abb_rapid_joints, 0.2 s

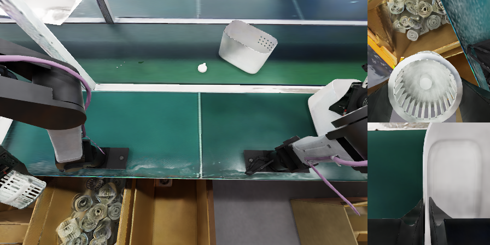R joints -65 71 44 -42 -36 -57, 172 -500 105, 66 -2 -75, -2 -100 1, 5. L joints 112 59 50 -67 0 54, -92 458 136, -9 21 -97, 85 -50 -18, 75. Camera -87 2 567, 38 1 -92, 2 -100 -1
T_ROB_R: MoveAbsJ [-65.1,70.8,44.4,-42.3,-36.4,-57.1], vmax, fine, tool0;
T_ROB_R: g_MoveTo 5.2;
T_ROB_L: MoveAbsJ [112.3,59.0,49.5,-67.1,-0.1,53.6], vmax, fine, tool0;
T_ROB_L: g_MoveTo 74.7;

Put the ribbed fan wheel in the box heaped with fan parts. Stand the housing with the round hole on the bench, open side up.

T_ROB_R: g_MoveTo 0.0;
T_ROB_L: MoveAbsJ [119.8,64.7,49.4,-62.8,0.0,54.3], vmax, fine, tool0;
T_ROB_L: g_MoveTo 62.0;
